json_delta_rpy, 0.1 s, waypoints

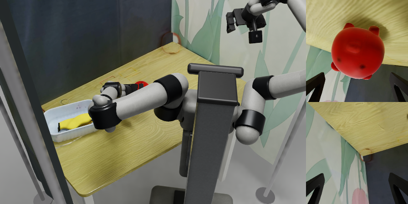R 309 -92 440, 47 17 -87, -34 94 1, 89. L 276 324 98, 73 -25 -63, 9 96 -27, 89. Base. Camera -796 82 1031, 73 11 -67, 14 -99 0

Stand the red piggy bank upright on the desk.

{"right": {"position": {"x": -0.7, "y": 0.2, "z": -0.5}, "rotation": {"roll": 0.3, "pitch": 0.2, "yaw": -0.1}}, "left": {"position": {"x": -1.3, "y": 1.7, "z": 13.0}, "rotation": {"roll": 0.0, "pitch": -0.6, "yaw": 0.6}, "grip": 1.00}}
